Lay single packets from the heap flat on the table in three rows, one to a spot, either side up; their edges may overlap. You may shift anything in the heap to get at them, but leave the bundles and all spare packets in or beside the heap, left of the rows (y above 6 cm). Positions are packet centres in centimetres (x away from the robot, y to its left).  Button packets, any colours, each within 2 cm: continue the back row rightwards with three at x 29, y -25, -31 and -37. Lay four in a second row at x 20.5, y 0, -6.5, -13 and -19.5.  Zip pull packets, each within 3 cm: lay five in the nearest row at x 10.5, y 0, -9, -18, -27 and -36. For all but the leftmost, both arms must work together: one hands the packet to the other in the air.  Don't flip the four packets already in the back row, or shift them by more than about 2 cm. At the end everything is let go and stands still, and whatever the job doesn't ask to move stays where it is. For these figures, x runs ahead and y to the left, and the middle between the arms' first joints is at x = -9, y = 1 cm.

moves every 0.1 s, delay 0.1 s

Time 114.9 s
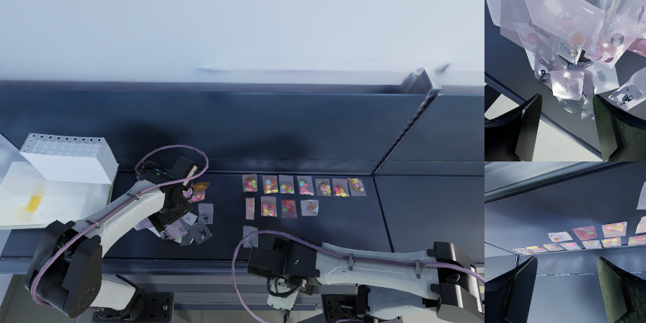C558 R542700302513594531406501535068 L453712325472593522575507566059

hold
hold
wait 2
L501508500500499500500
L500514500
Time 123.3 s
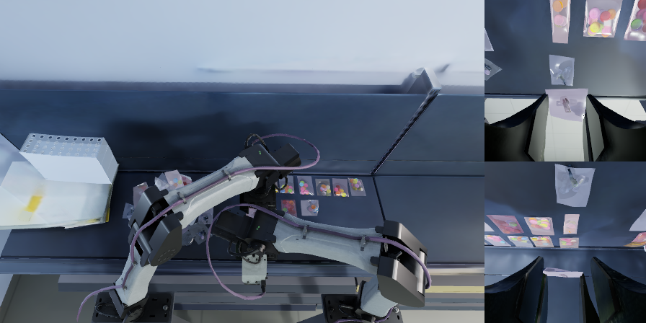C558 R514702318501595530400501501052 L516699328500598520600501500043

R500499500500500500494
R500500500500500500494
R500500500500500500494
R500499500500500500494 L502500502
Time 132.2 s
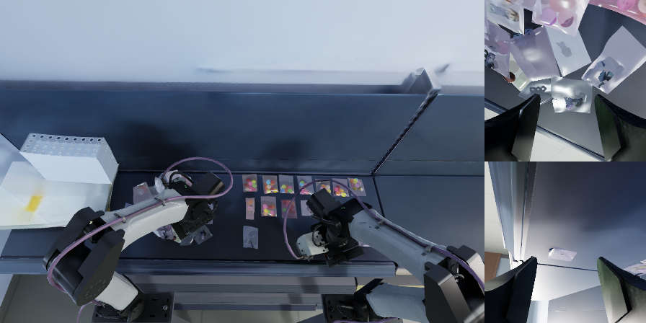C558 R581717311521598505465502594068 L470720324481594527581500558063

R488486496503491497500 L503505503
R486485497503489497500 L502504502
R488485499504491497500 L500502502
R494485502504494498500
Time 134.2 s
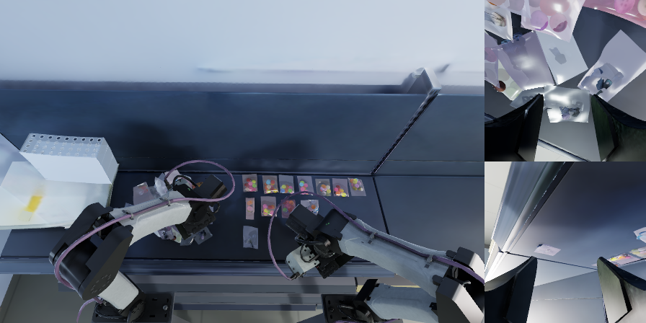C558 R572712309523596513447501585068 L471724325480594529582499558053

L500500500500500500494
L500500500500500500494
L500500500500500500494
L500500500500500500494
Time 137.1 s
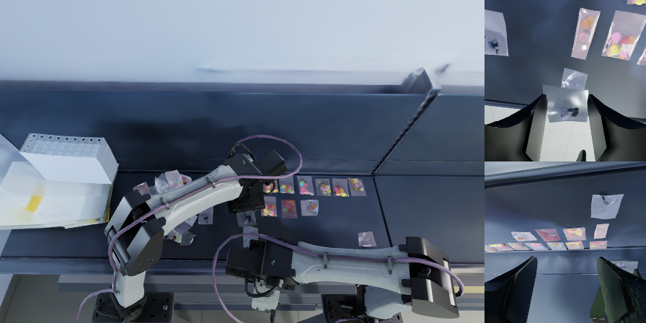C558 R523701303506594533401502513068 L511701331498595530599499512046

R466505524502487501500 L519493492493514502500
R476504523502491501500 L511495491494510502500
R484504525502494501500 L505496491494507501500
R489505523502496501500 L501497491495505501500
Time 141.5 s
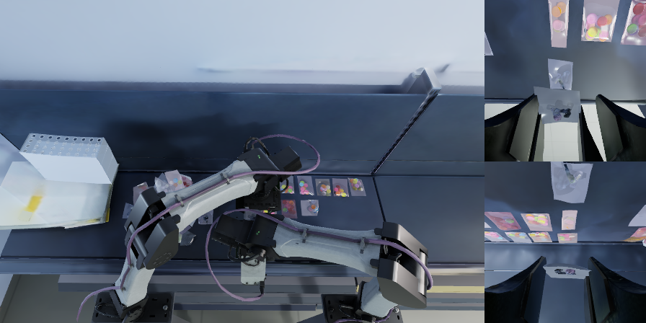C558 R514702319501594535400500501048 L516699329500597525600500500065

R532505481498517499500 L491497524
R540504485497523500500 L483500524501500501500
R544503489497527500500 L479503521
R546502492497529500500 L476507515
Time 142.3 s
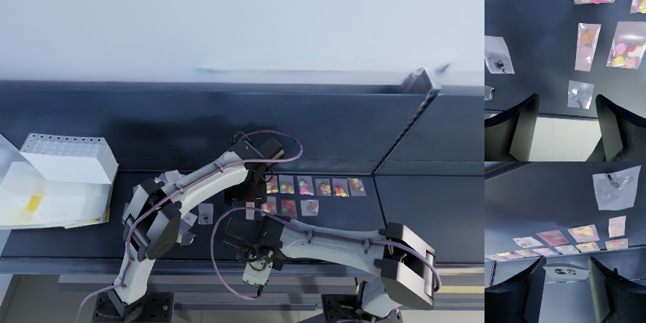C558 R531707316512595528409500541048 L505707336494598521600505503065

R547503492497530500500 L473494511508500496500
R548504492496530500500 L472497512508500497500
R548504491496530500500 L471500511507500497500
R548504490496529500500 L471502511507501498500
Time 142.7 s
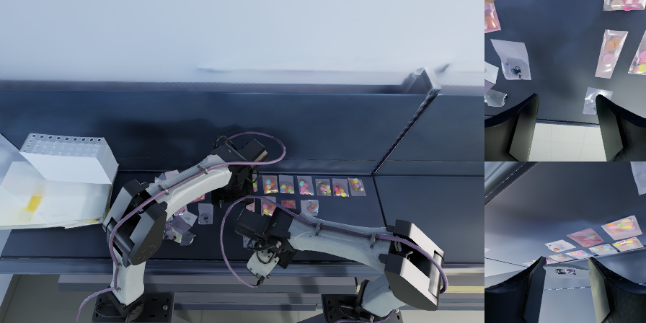C558 R541709317517596522424499565048 L496709338496597524600503506065

R547504489497529500500 L470502511507501498500
R546504489497528500500 L471501511508501498500
R545504489497528500500 L471501511508501498500
R544504489497528501500 L474500511508501498500
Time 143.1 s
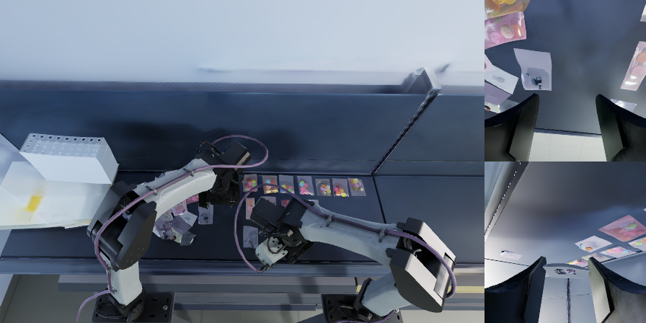C558 R553711317521597515444499583048 L487714338496597525600503508065

R543504489497528501500 L476499512507501498500
R542504489497528501500 L479498511507501499500
R541505490498528502500 L481498509507501499500
R539508490498528502500 L485496507506502499500
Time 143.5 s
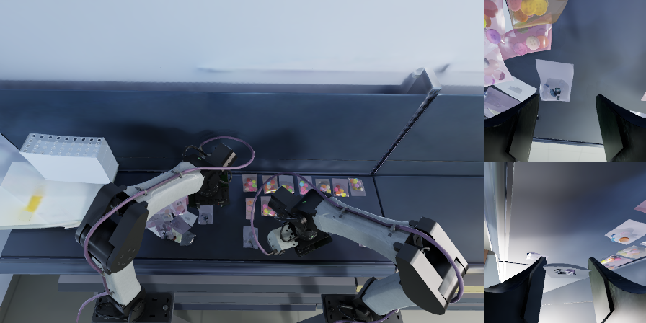C558 R565713317522597507469500595048 L480717340496596528600502509065

R535511490499526502500 L488494507506502499500
R523509492500519502500 L491492507505502499500
R513513492500513502500 L494491506505501499500
R506515493501509502500 L495491504504501499500
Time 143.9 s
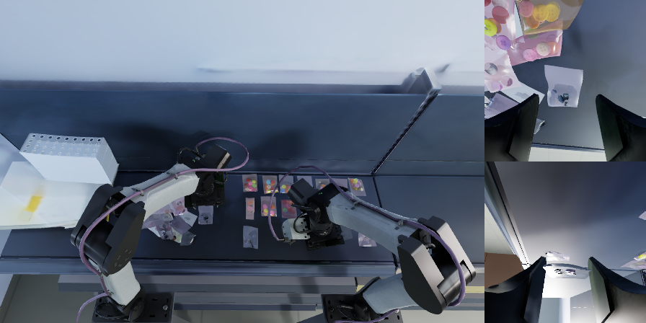C558 R574716317523597502489501599048 L478718341496596529600501509065

R505518493500508502500 L495491503504501499500
R505517493500508501500 L495491503504501500500
R504514494499507501500 L495491503504501500500
R503513492499505500500 L496491503503501500500
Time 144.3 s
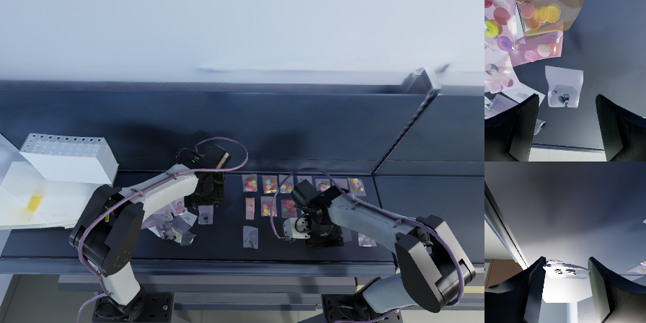C558 R575720317521598502493499600048 L478717341497595530600500509065

R503513492498504500500 L496495503
R503514491498504499500 L496499501
R503515491498504499500 L498501500
R503514490498504499500
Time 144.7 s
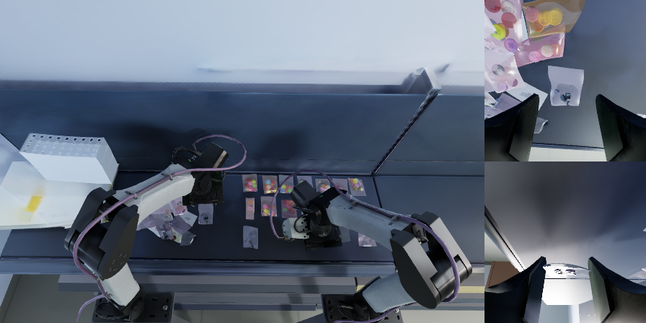C558 R575722317520598502494499600048 L477715342498595532600500508065

R503510490498503499500
R503507491498503499500
R503505491498503499500
R504505490498503499500
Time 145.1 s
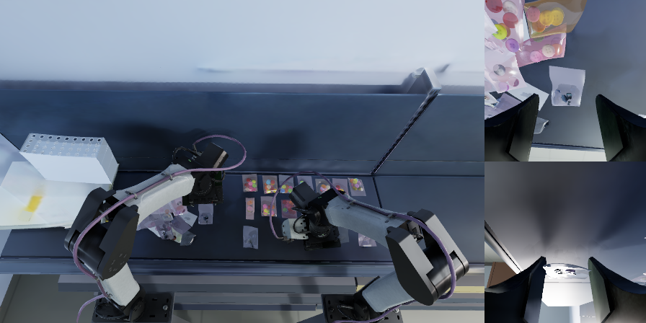C558 R574724318520598503494498600048 L477715342497595532600500508065

R504505489498503499500
R504505489497503499500
R504503491498503499520
R502501494499502499520
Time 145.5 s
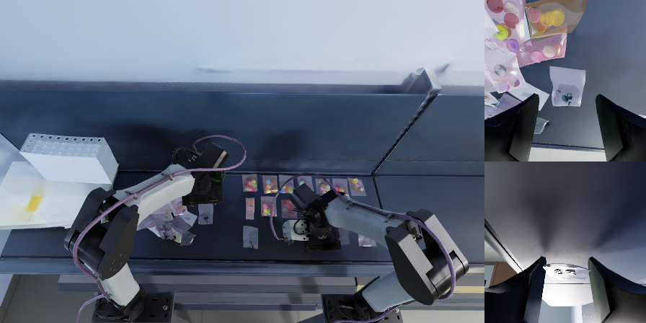C558 R575725316521598501496499600054 L477715342497595532600501508065

R502501496499501499513
R502500497
hold
hold
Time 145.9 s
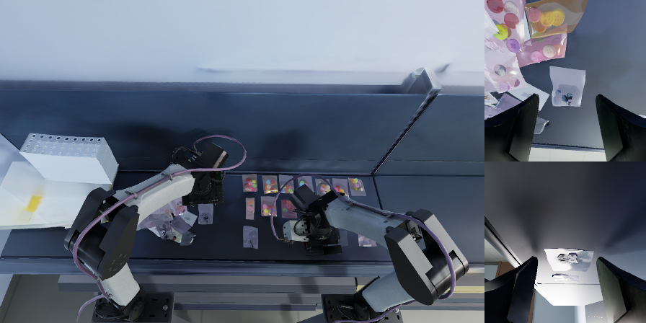C558 R576725315521598501497500600067 L477715342497595532600501508065

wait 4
R500491499 L500509501501500500500
R500483499 L500518501
R494474497499494499500 L500524501
R487465498501489500500 L499526500501500500500
R479467498502483500500 L500520502
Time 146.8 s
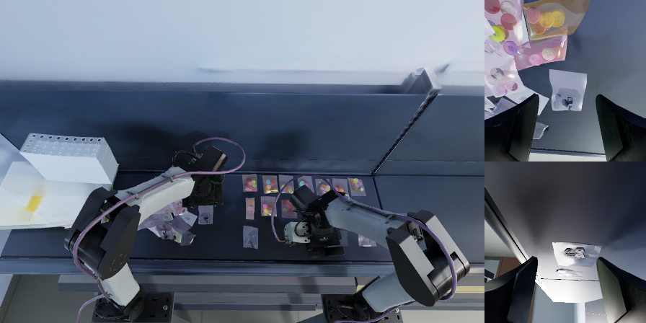C558 R575721314523597499494502600067 L477719342497594534600500508065

R478472495502480499500 L500515501
R479480493501477498500 L501510502
R481483494501477497500 L500509501
R486485500503482498500 L499509499
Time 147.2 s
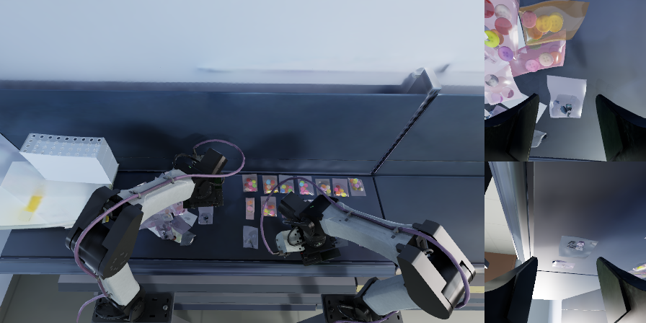C558 R567717310523597503474504596067 L477720343498594535600499508065

R488485503504484499500 L499510498
R488485505505486499500 L499509498
R488485505505486499500 L498506498
R488486505504486499500 L499502499
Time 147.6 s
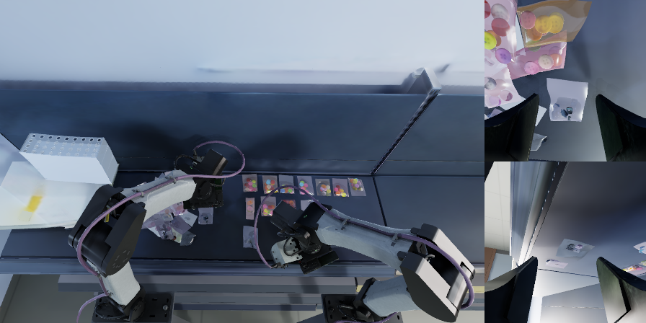C558 R564716308524597505462504592067 L477723342497594534600500508065

R491486507504490500500
R491486507504490500500 L500503500
R490486507505490500500 L500505500
R488485506505488500500 L500508500
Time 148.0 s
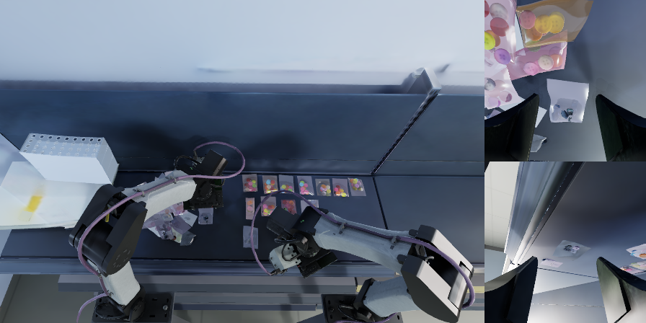C558 R563716307524597507455505589067 L477723342497594534600500508065

R490486507505489500500 L500508500
R492486508505492501500 L500505500
R494487509504494501500 L500502501
R495487509504495501500 L501500501500500500495
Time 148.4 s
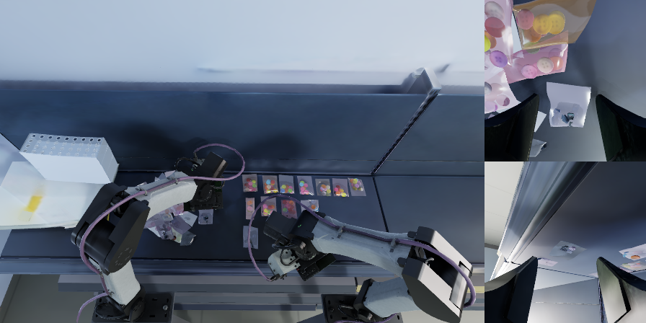C558 R561715306524597509451505587067 L477725342497594534600500508065

R495487509504496501500 L500500500500500500495
R495487509504496501500 L500500500500500500494
R496489507504497501500 L500500500500500500494
R498494504502497500500 L500500500500500500494
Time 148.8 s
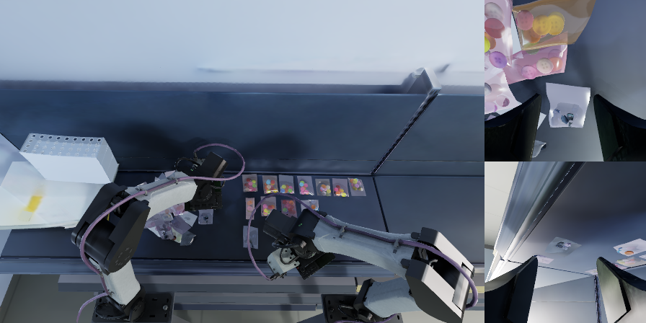C558 R560713308523597512448501586067 L477725342497594534600500508058

R500498501 L500500500500500500494
L500500500500500500494
L500500500500500500494
L500500500500500500494
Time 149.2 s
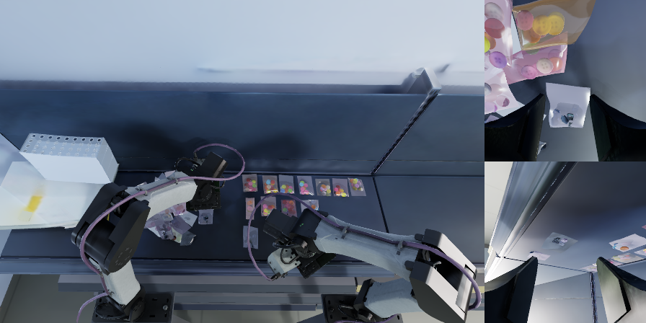C558 R560712309523596513447501585067 L477725342497594534600500508049

L500500500500500500494
L500500500500500500494
L500500500500500500494
L500500500500500500495
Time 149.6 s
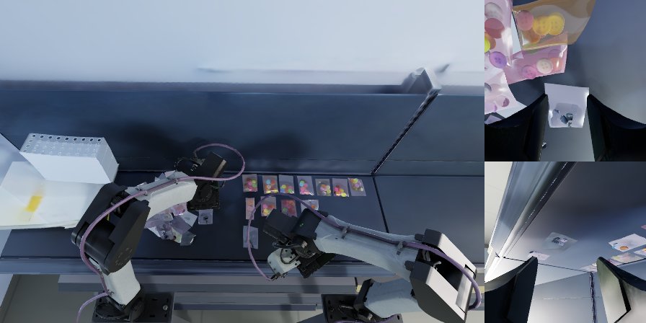C558 R560712309523596513447501585067 L477725342497594534600500508044

L500500500500500500495
L500500500500500500507
hold
hold
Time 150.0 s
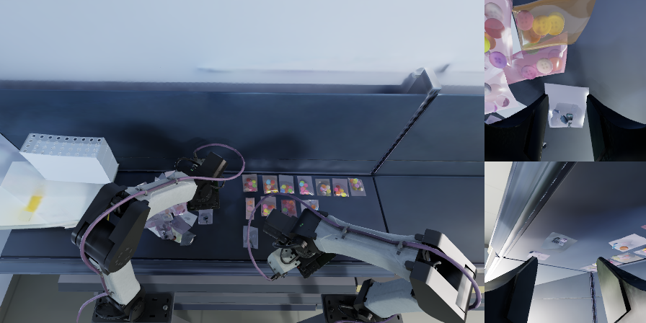C558 R560712309523596513447501585067 L477725342497594534600500508044

hold
R494496497501494500500 L500491500
R488493495501488499500 L500481500
R481488493502482499500 L501467499
R480484492502478498500 L504454500
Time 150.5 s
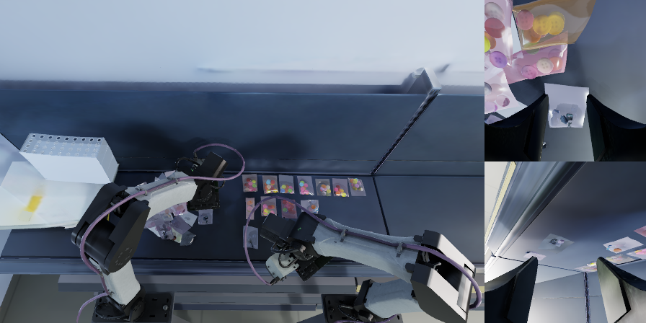C558 R556711307522596516438501579067 L476724342497594533600501508044

R480483492503476497500 L512447498
R480483493503475497500 L518446493501501499500
R479483495503475496500 L527455485
R478484496504475496500 L530465480499501500500
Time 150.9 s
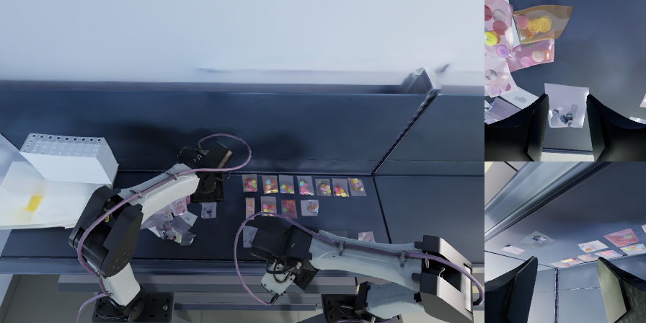C558 R547707304518596523420500560067 L483712343498594535600500506044

R475485497504475497500 L532472478499501500500
R473488498505475496500 L532477479
R470491500505476496500 L533480481498499501500
R466494501506476495500 L533484482497499502500
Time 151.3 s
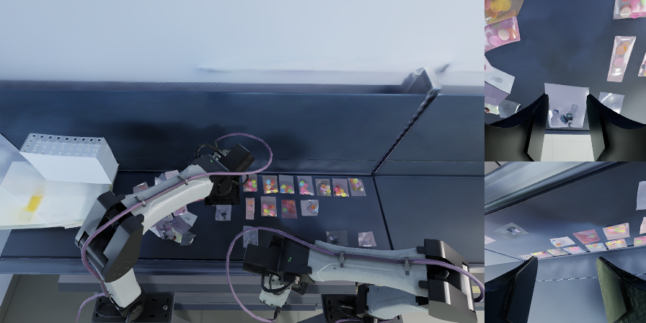C558 R537702302511594531407498537067 L496705337501593536600498501044

R463499504506478495500 L533486482497499502500
R459501506506479496500 L531486481497499502500
R456503509506481499500 L529486482497499502500
R452504510507482501500 L528486483497498502500
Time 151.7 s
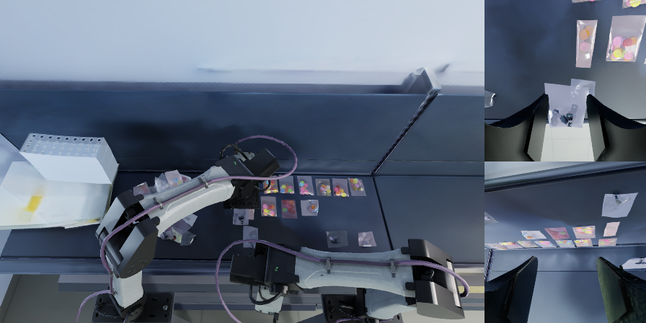C558 R527701302509593537401503517067 L509702333503594535600498498044

R457504518506484501500 L522488485498498502500
R462503525506487502500 L515490487498498503500
R473502524505491502500 L505492490498498503500
R482502527504495502500 L499494493498498503500
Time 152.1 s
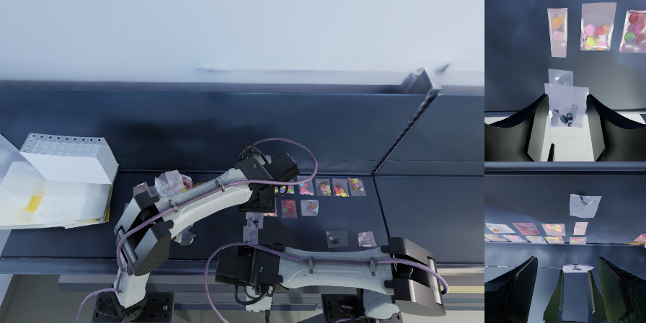C558 R517702306504591541400503503067 L517700329503594534600498497044

R488502526503497502500 L495495495498498503500
R490502526502498502500 L496495496499498502500
R491502523502499502500 L497495497
R490503519502499502500 L497495497
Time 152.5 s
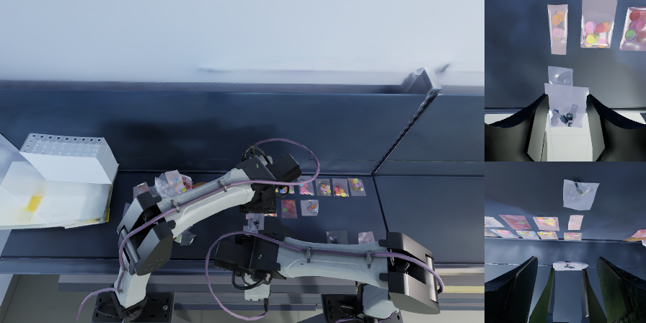C558 R516701312503591541400503501067 L516700329501594534600499498044

R491504516502499502500 L498495497
R492504516 L499497498
R492503517 L499498498
R492503517
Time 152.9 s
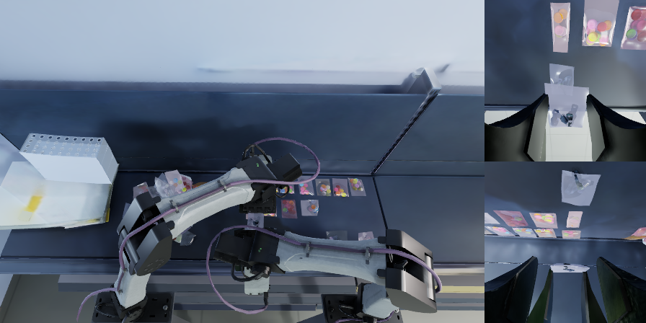C558 R516701315503591542400503500067 L516699328500594534600500499044

R492504516501500503500
R492504512501500503495
R493504510501500503495
R492504507501500502494
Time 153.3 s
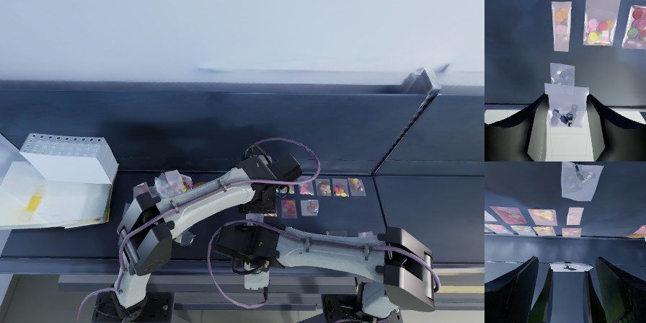C558 R516701317503591542400503500063 L515699328500594533600500500044

R493504507501501502494
R493504507501501502494
R494504507501501502494
R495504506501501502494
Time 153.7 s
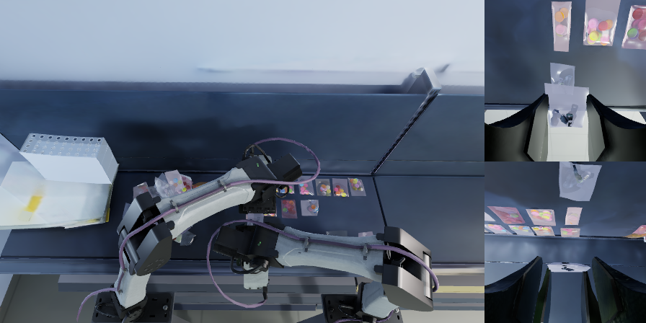C558 R515702317502591542400503500055 L515699328500594533600500500044

R496502505501501502494
R497501502501500502494
R499500501500500501494
R500500500500500500494
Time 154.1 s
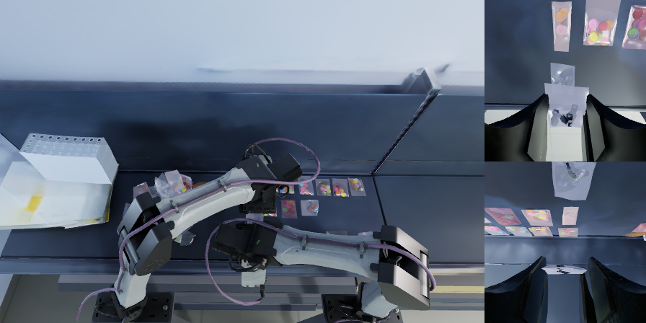C558 R514702318501590543400501501046 L515699328500594534600501500044

R501501500500500500494
R500500499500499500494
R500500499500499500494 L502500500
R501501499500499499495 L502500500
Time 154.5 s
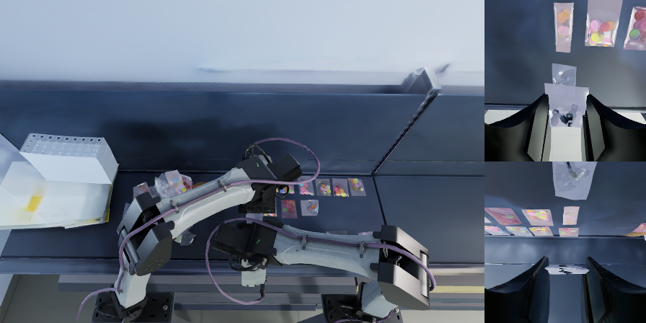C558 R514702319501590543400501501042 L515699328499594534600501500044

R501501499500499499495 L502500499
R501501499500500499507
hold
hold
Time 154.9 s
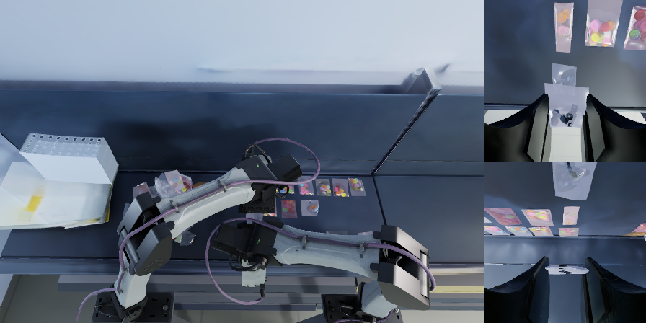C558 R514702319501590543400501501042 L515699328499594534600501500044

hold
L501500499499500500520
L501500499499500500520
L501500500499500500514
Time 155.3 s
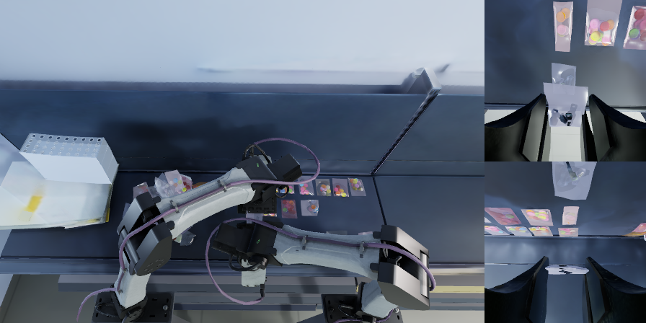C558 R514702319501590543400501500042 L515699328500594533600501500063

hold
hold
L500500502
R506500492500503500500 L500498511
R510501483499505500500 L500495520
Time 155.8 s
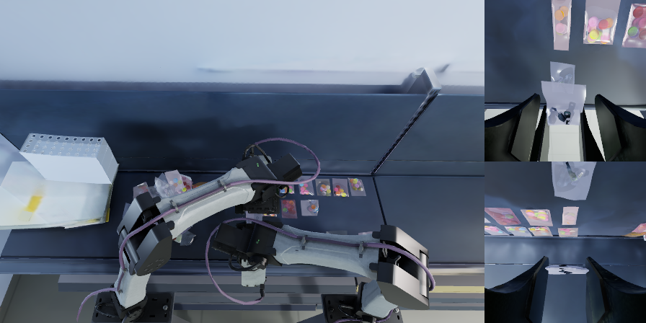C558 R514702319501590543400501500042 L516698328500594533600500499063

R518503483498513500500 L491495527501496501506
R525505483496520500500 L477497530501492503506
R531506489495526500500 L462502521501486504500
R533508492494529499500 L455504511502482505500
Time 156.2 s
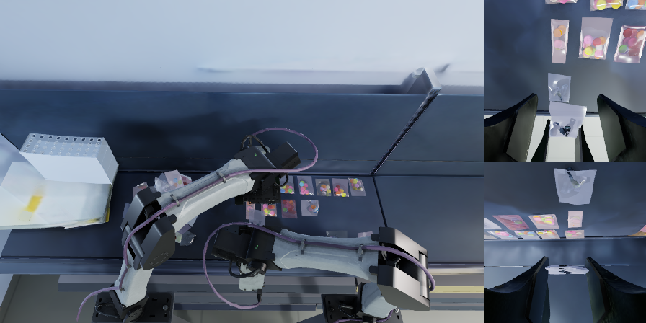C558 R517703316504591542401499513042 L514697337500594534600498506069

R533509493493531499500 L449506502502479506500
R532508493492531500500 L448500500505476504500
R531506494493532502500 L449492503508475502500
R530505493493532502500 L449490505510474502500
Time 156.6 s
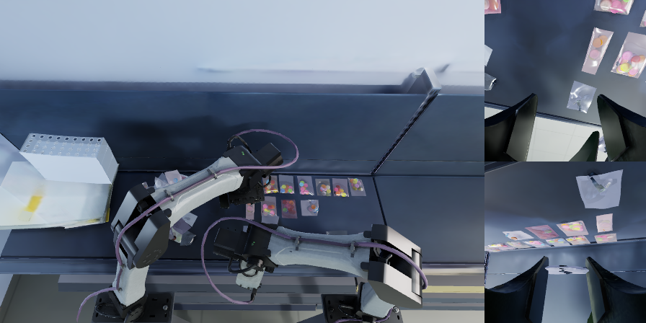C558 R525706316514592537408499539042 L500702335487594530597505525069

R530506492492532502500 L449493506510474503500
R530506492492532502500 L449496505509473504500
R530505492492531502500 L448498504508473504500
R529505491492531502500 L448498503508473505500
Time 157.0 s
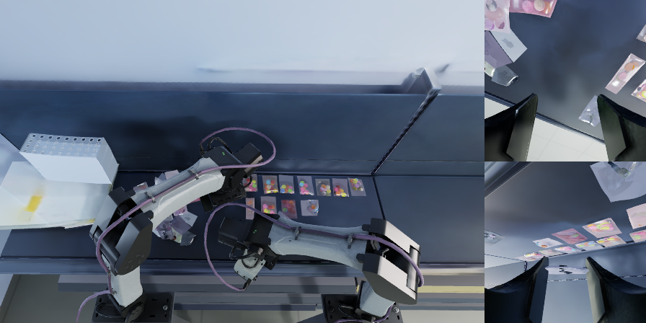C558 R532708317520594529423497563042 L487703336476593530587507548069

R529506490492531502500 L447497501508474505500
R530507489492531502500 L446497500507474506500
R530507488492531502500 L444497498506474507500
R532508487492531502500 L444498497505474508500
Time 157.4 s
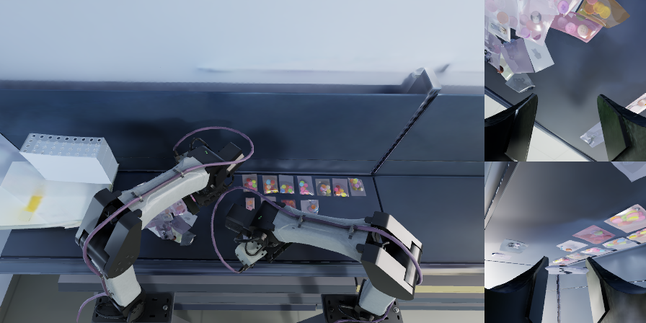C558 R538710318522595521444495582042 L474704338467591526572506569069

R533509486491531502500 L442499494503475508500
R534509485492531502500 L442499491502475509500
R531510486493531503500 L441498490502475509500
R529512486494530504500 L442498489501475509500
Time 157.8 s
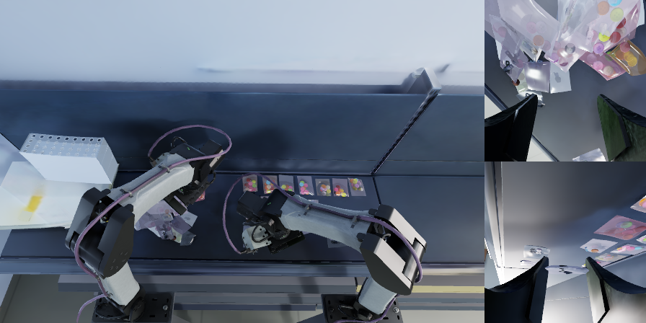C558 R547713319525596511469498595042 L460707339458589518552508585069

R522520487495527505500 L442498488501476509500
R514527489496523506500 L443498488500477509500
R504528490497516506500 L443499487499479509500
R497528492497511505500 L444499488499481509500
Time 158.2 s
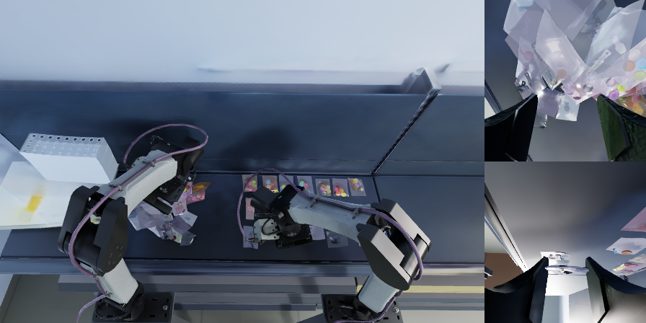C558 R555720318525597504490498600042 L446709339451587508530508595069

R495520492497507504500 L445501487498483508500
R496512492497505504500 L446502489498485508500
R498505491497505503500 L450503491498488507500
R500503490497504502500 L456504494499491506500
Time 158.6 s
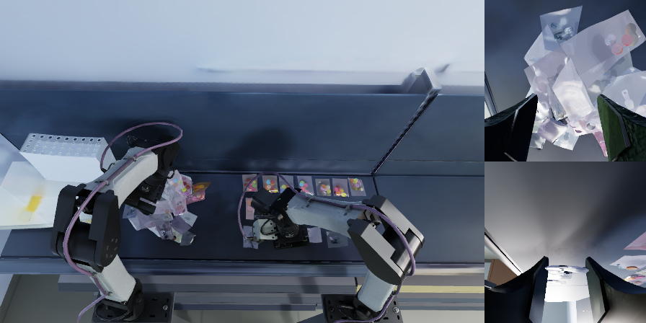C558 R553724318523597504493497600042 L431710339448586497511510599069

R501503489496504502500 L464504494499494506500
R502503489496504501500 L469505494498497505500
R501502491496503501500 L473505494497498505500
R501500494498502501500 L475505493497499505500
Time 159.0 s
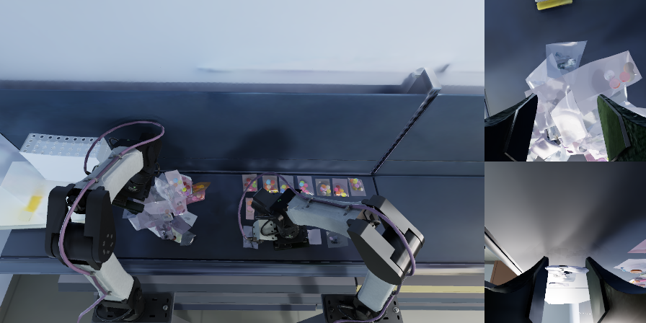C558 R553725317522598502495499600042 L423711340448585495504508600069

R501499496 L478505492496499505500
R502499497 L480506492496500504500
R501498499500500500520 L481506491495500504500
R501498499500500500520 L481506491495500504500
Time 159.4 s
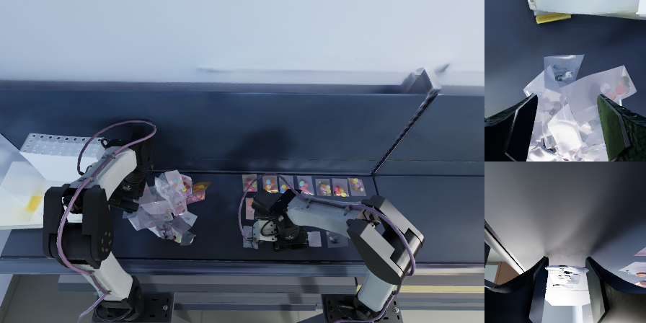C558 R553725316521598500496500600048 L419711341448585494502507600069

R501498500500500500513 L482506491495500504500
R501498500 L484505491495500504500
R501498500 L487504490496500505500
R501498500 L489504490496500505500
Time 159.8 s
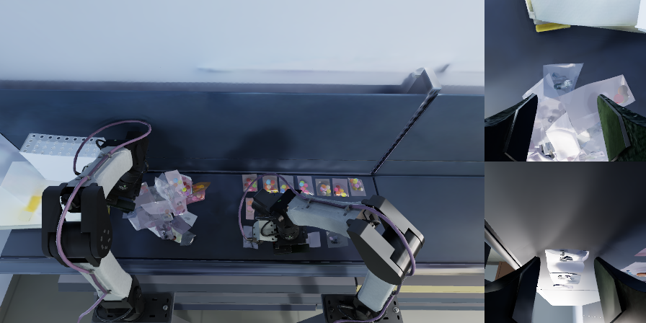C558 R553725316521598500496500600061 L417712341448585493501508600069

R501498500 L490503490496501504500
R501498500 L490503489496501504500
R501498500 L490503489495501504500
R501498500 L492502491496500504500
